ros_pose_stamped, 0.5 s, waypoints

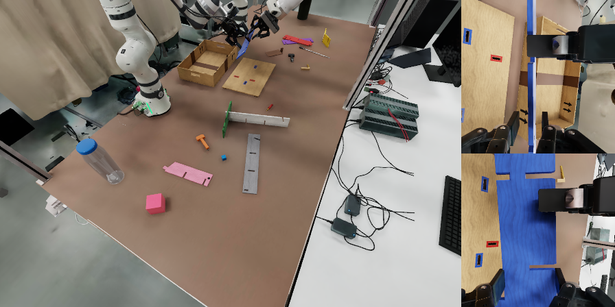R 322 -41 245, 69 17 -70, 68 17 71, 64. L 322 51 258, -68 -18 -71, -69 -17 71, 32. Camera 852 -1152 858, -30 50 -81, 88 48 -2
right_pose: {position: {x: 0.3221, y: -0.0413, z: 0.2449}, orientation: {x: 0.567, y: 0.729, z: 0.302, w: 0.238}}
right_gripper: {position: 0.0639}
left_pose: {position: {x: 0.3218, y: 0.0506, z: 0.2581}, orientation: {x: 0.729, y: -0.568, z: -0.232, w: 0.303}}
left_gripper: {position: 0.0319}

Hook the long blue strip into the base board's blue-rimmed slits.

right_pose: {position: {x: 0.3220, y: -0.0414, z: 0.2450}, orientation: {x: 0.566, y: 0.729, z: 0.303, w: 0.238}}
right_gripper: {position: 0.0239}
left_pose: {position: {x: 0.3169, y: 0.0487, z: 0.2554}, orientation: {x: 0.729, y: -0.570, z: -0.230, w: 0.302}}
left_gripper: {position: 0.0322}
